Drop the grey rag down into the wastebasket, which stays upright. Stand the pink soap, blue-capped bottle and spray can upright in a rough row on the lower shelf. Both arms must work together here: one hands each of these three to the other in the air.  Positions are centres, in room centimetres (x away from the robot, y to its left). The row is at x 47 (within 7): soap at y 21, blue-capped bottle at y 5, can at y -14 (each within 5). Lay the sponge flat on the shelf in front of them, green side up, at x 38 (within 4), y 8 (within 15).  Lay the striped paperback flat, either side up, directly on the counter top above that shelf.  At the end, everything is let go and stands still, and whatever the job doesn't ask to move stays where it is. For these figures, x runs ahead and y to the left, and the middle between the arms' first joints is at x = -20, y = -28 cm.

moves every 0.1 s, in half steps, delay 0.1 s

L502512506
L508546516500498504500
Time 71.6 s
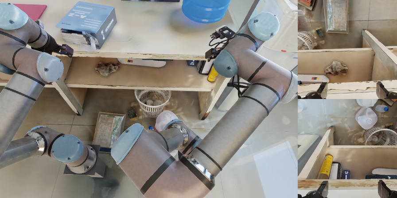C558 R585641390501588548400500503087 L404644396499589545400496505087

L516598532500498506500
L523658545500496513500
L528714545502494516500
L527758537503494520500
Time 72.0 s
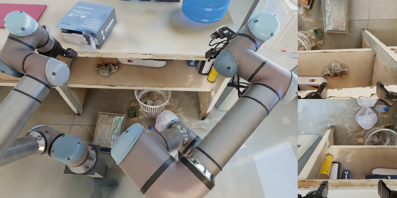C558 R585641390501588548400500503087 L405654399496589545400494504087

L519710523504496516500
L513724506504496518500
L501726487506496517500
L491732469507496519500
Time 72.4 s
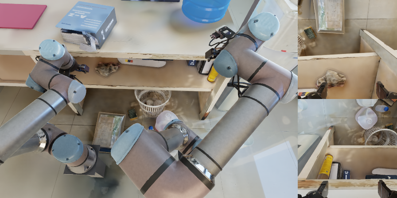C558 R585641390501588548400500503087 L408681403489588546401486502087

L479722456509496518500
L473692450508496516500
L473644457507498512500
L479592467505498509500
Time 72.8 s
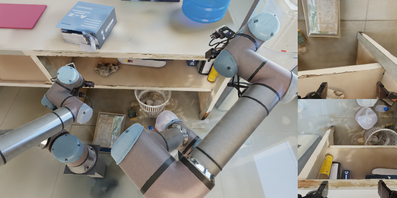C558 R585641390501588548400500503087 L406708399482585549402479499087

L486552480
L494526489
L496512495
L499506498
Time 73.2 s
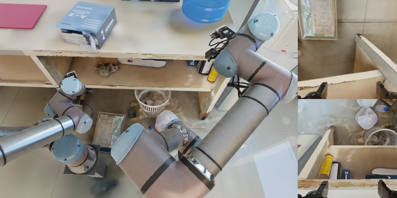C558 R585641390501588548400500503087 L404716396479584550403477498087

hold
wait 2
L504498505
L513492523503498497500
L525486550506496493500
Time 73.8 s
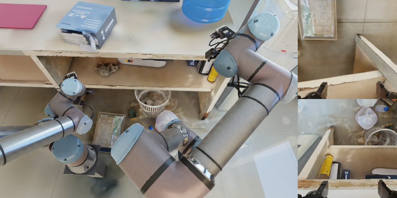C558 R585641390501588548400500503087 L404717396479584550403476498087

L542478583512494491500
L555478614517492487500
L568482643522490485500
L578492667526488484500
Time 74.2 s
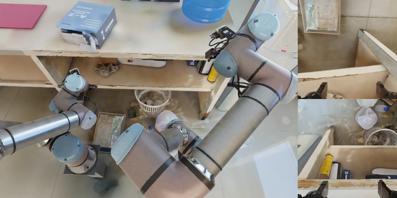C558 R585641390501588548400500503087 L409715404480582553402479495087

L579508684527486481500
L578526691527486481500
L571544689527486481500
L561562680528486483500
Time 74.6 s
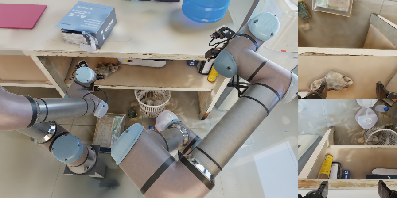C558 R585641390501588548400500503087 L419715425483577561401487488087

L550574661526488484500
L537578638525488486500
L526572610519490489500
L517558579515492490500
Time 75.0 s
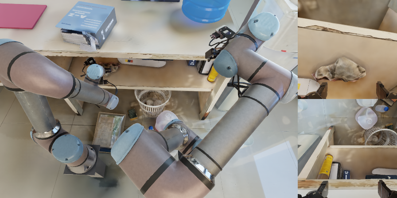C558 R585641390501588548400500503087 L425723445485571568402496482087

L509538552511496494500
L505522530505498496500
L500510517
L499504509
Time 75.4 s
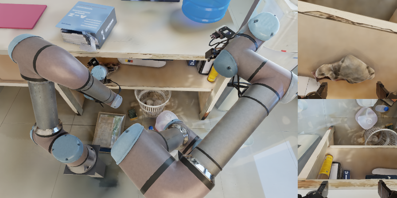C558 R585641390501588548400500503087 L427729452485568571402500480087

L500502504
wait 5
L496526512498502501500
L491576533496506500500
L486604542493508498500
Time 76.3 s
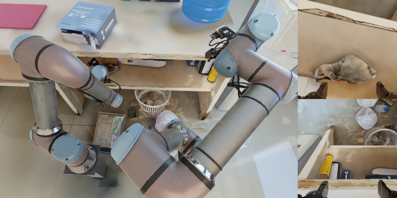C558 R585641390501588548400500503087 L427730454485569571402500480087

L488592537493508498500
L490568525496506500500
L494538513
L496520506
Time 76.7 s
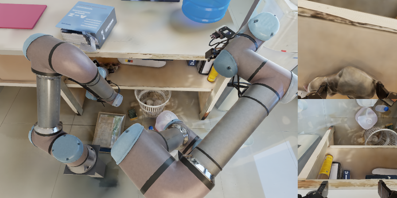C558 R585641390501588548400500503087 L426741458488570570401500483087

L499510503
L498506501
hold
hold
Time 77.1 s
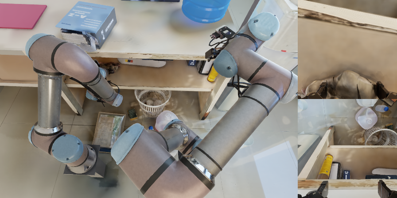C558 R585641390501588548400500503087 L425742459488571570401500484087

R500500500500500500479 L500502500500500500460
R500500500500500500479 L500502500500500500460
R500500500500500500479 L500502500500500500460
hold
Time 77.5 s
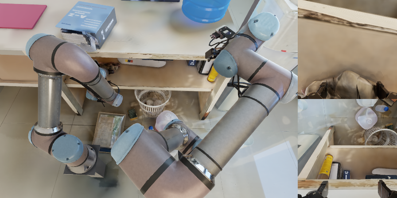C558 R585641390501588548400500503082 L425742459488571570401500484084

R500500500500500500489 L500502500500500500460
L497502499498500501460
L497502497498500501460
L497502497498500501460
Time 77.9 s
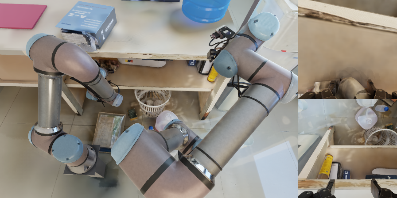C558 R585641390501588548400500503066 L426742459489570570401500484058

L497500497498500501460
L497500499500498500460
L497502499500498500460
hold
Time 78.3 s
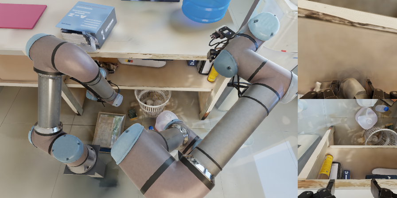C558 R585641390501588548400500503066 L426742459489571570401500484054

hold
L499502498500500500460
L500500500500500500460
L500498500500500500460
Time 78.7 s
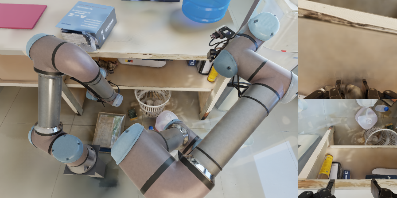C558 R585641390501588548400500503066 L425743459488571570401500483033

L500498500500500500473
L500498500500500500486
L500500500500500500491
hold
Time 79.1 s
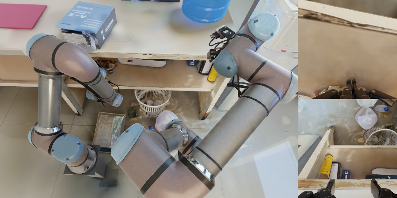C558 R585641390501588548400500503066 L425743459488571570401500483002

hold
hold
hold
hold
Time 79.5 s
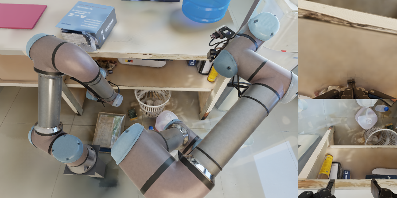C558 R585641390501588548400500503066 L425743459488571570401500483000

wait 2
L502498489500500500540
L504496477500500500540
L506496466500500500540
L508494459500500500540
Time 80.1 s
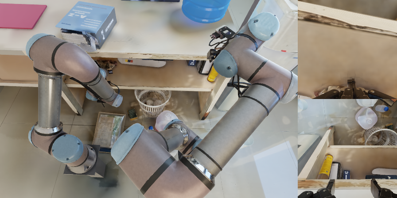C558 R585641390501588548400500503066 L425743458488571570401500483003

L508494454500500500540
L510494452500500500540
L510494452500500500540
L508496463500500500540
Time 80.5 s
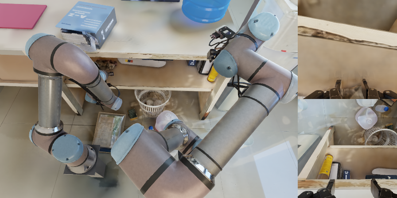C558 R585641390501588548400500503066 L426742452488571570401500483041

L504486477500500500540
L502476489500500500535
L501464497500500500521
L501464502500500500510
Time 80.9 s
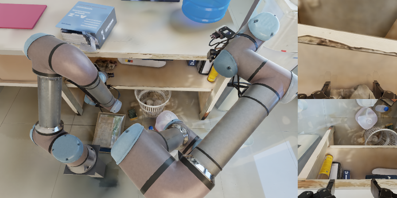C558 R585641390501588548400500503066 L427740449488571570401500483079

L497462510500500500506
L493462515503500501500
L491460521
L487458522505502502500
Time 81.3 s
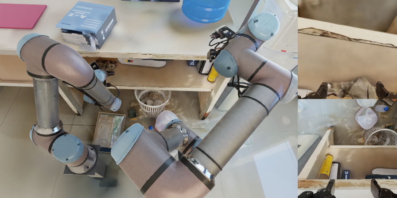C558 R585641390501588548400500503066 L426736450488570570401500483087

L488458524
L489464521504502500500
L493474515
L495484510
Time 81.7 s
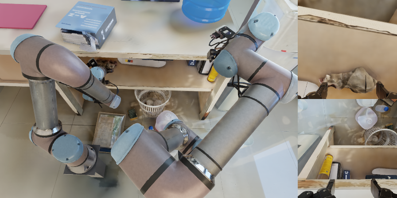C558 R585641390501588548400500503066 L425731452488569571401500484087

L498490505
L499496503
hold
hold
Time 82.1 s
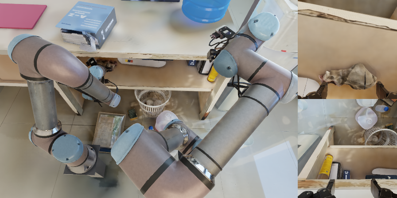C558 R585641390501588548400500503066 L425730453488569572401500484087

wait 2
L493504511500506500500
L479512536498518501500
L465516560500532500500
L458518565500536500500
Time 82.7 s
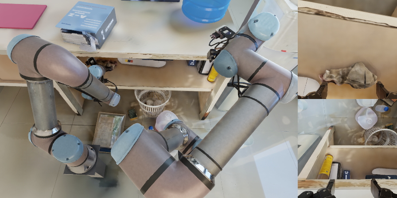C558 R585641390501588548400500503066 L424730455490569572401500487087

L464514552502530499500
L475510535503520501500
L485506518503512501500
L493504509500506500500
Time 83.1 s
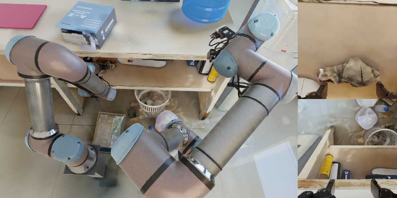C558 R585641390501588548400500503066 L420731461499568573400500499087

L497504503
L498504501
L500504500
hold
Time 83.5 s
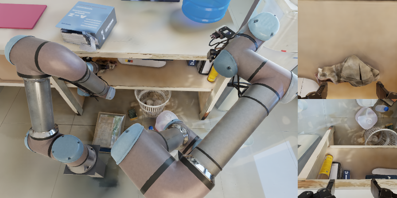C558 R585641390501588548400500503066 L419731462501568573400500501087

hold
hold
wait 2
L502522510
L502564529496500501500
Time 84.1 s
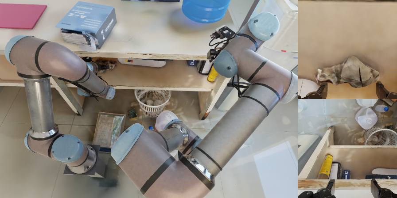C558 R585641390501588548400500503066 L419732462501569573400500501087

L501586538494500500500
L500576534494500500500
L498554524
L499532513
